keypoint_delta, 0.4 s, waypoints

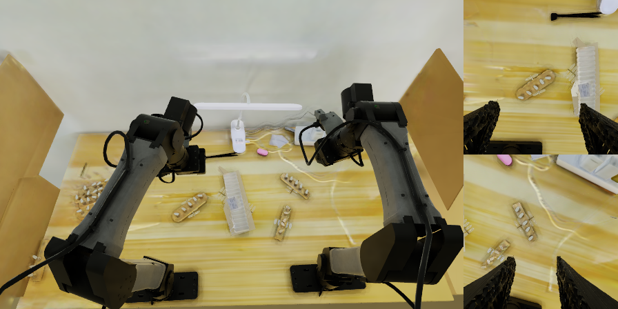R 253 619 394, -9 96 26, 94 -1 35, 44. L -134 619 358, 0 97 26, 100 -2 5, 82. Camera 828, -1 84 55, 100 1 0

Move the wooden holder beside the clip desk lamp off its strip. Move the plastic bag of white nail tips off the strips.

R449616534532507424500510459 L629611515490510454501505432
